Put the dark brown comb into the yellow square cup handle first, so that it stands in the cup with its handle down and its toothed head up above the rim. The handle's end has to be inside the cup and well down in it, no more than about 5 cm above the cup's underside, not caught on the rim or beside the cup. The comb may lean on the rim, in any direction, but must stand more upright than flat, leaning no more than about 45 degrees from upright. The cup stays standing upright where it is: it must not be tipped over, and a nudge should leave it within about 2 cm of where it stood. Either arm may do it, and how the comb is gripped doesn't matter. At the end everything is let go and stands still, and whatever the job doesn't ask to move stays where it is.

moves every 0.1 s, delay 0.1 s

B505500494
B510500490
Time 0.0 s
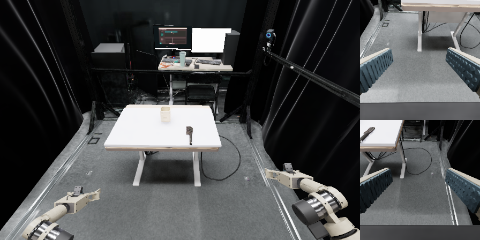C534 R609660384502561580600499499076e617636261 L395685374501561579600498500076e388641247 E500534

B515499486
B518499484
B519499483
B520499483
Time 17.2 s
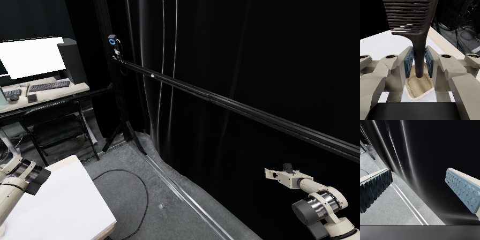C534 R609660384502561580600499499076e617636261 L300656332420558482478500598018e377622285 E500534

L503532500
L503531500
L502524500
L502517500
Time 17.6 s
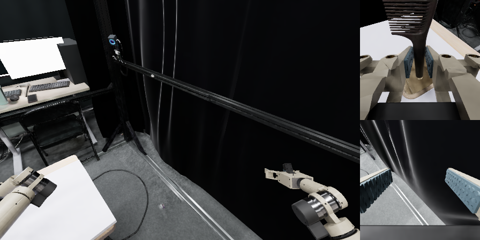C534 R609660384502561580600499499076e617636261 L301670332420558482478500598018e378623284 E500534

L501511500
L500508500
L500504500
hold
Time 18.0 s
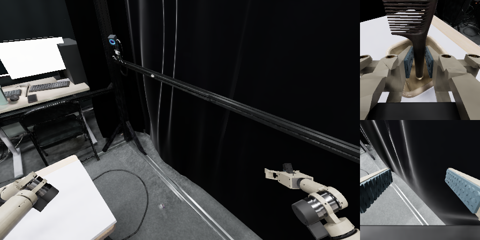C534 R609660384502561580600499499076e617636261 L301674332420558482478500598018e379623284 E500534

hold
hold
L500500500500500501514
L500500500500500501511
L501500500500500500508
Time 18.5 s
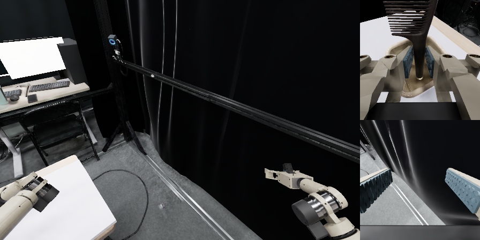C534 R609660384502561580600499499076e617636261 L301674332420557482478500598024e379623284 E500534

hold
hold
hold
L503498501
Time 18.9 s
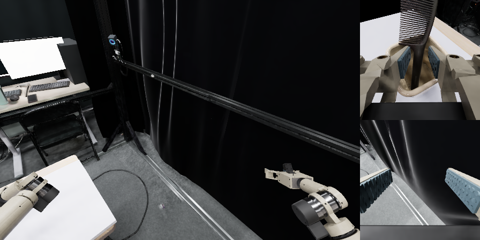C534 R609660384502561580600499499076e617636261 L301674332420557482478500598028e379623284 E500534

L506496502
L513491503
L519486505
L526482507500500500540
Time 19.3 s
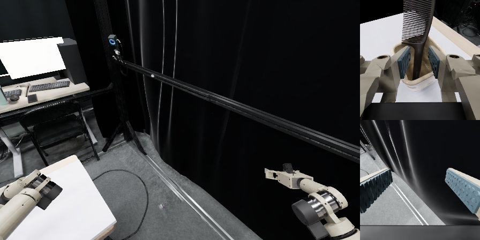C534 R609660384502561580600499499076e617636261 L305671333420557482478500598028e381624285 E500534

L530479507500500500540
L528481507500500499537
L524483507500500499518
L516488505501501500507
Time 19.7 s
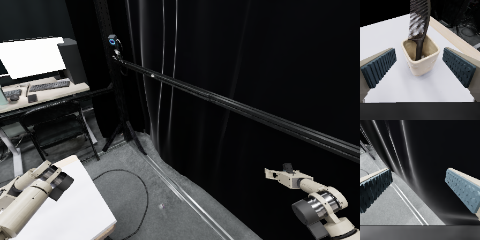C534 R609660384502561580600499499076e617636261 L316664335420557481477500597069e387623287 E500534

L509494503
L504498501
hold
hold
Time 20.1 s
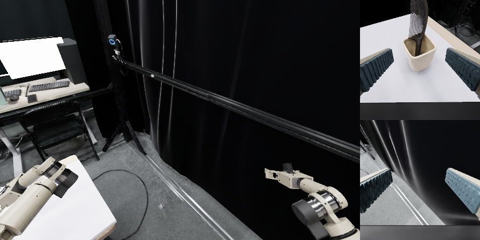C534 R609660384502561580600499499076e617636261 L321660336420557482478500598075e390623288 E500534

hold
hold
hold
hold
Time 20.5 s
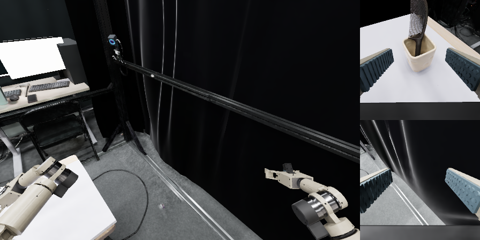C534 R609660384502561580600499499076e617636261 L321660337420557482478500598075e390623288 E500534

hold
hold
hold
hold
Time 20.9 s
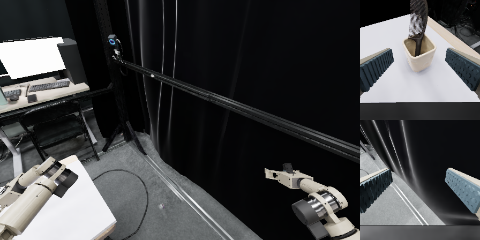C534 R609660384502561580600499499076e617636261 L321660337420557482478500598075e390623288 E500534

hold
hold
hold
hold
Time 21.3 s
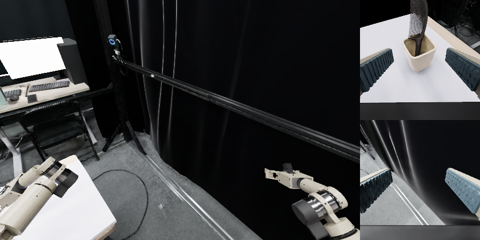C534 R609660384502561580600499499076e617636261 L321660337420557482478500598075e390623288 E500534

done
